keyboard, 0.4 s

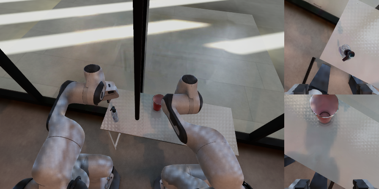R 238 806 464, 3 100 3, 94 -4 33, 49. L -212 777 479, -2 100 -1, 96 2 28, 56. Camera 1094, 2 82 57, 100 -3 0

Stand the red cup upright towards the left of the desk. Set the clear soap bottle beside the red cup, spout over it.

R> a22 f25 w28 i1 q17 l1 x1 L> d6 f9 w5 q17
